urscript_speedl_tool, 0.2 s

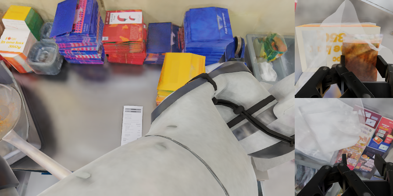R 691 500 144, -6 99 15, -95 0 -32, 52. L 267 588 133, -1 100 -1, -95 -1 -32, 55. Camera 753, 1 91 41, 100 -1 0

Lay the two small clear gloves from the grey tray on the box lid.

speedl(in_tool([0.000, 0.000, 0.000, 0.00, 0.00, 0.00]), a=5) # right
rq_move(104) # right
speedl(in_tool([-0.004, 0.002, 0.073, 0.00, 0.00, 0.00]), a=5) # left
rq_move(170) # left
